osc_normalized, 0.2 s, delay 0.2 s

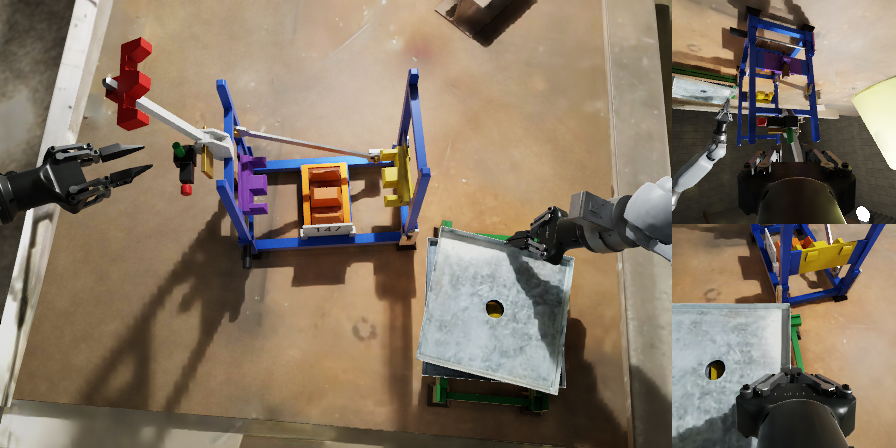R 507 -213 93, 11 49 -86, 99 -15 4, 2. L 504 360 337, 51 -81 -31, 85 52 4, 30. Camera 156 56 1149, 32 3 -95, 8 -100 0

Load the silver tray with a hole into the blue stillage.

[-0.034, 0.002, 0.212, -0.023, -0.164, -0.004, 1.00, 0.000, 0.000, 0.000, 0.000, 0.000, 0.000, 0.39]
